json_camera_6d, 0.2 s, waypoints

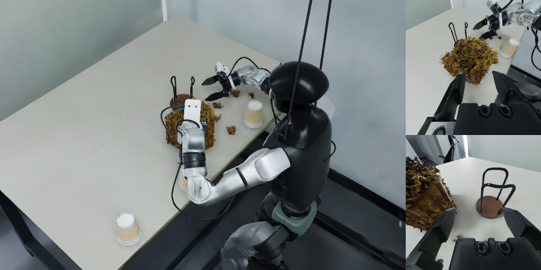R 14 -160 1576, -92 34 18, -13 -70 70, 82. L -20 -39 1353, 10 -22 97, 99 7 -9, 48. Camera 1145, 0 -68 -73
{"right": {"position": [0.014, -0.160, 1.576], "rotation": [-0.364, -0.621, -0.694, -0.130, -0.704, 0.698], "gripper": 0.082}, "left": {"position": [-0.020, -0.039, 1.353], "rotation": [0.046, -0.973, -0.225, 0.994, 0.068, -0.088], "gripper": 0.048}}

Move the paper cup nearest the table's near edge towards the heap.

{"right": {"position": [0.014, -0.160, 1.576], "rotation": [-0.364, -0.621, -0.694, -0.131, -0.703, 0.699], "gripper": 0.082}, "left": {"position": [-0.021, -0.029, 1.337], "rotation": [0.068, -0.959, -0.274, 0.989, 0.102, -0.111], "gripper": 0.066}}
